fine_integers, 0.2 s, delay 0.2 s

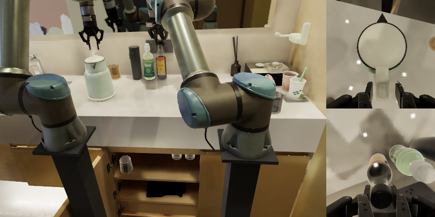R 811 65 231, 17 -6 -98, 36 93 0, 38. L 638 420 263, -20 -5 -98, -26 96 1, 40. Camera -611 -143 592, 86 13 -50, 12 -99 -6
81108,6488,23132,5512,29140,-437,3789,63804,42019,26285,3904,-29064,315,4004

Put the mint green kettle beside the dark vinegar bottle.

80586,6521,25345,5523,29232,-484,4819,62432,41591,20189,3908,-29052,312,4010
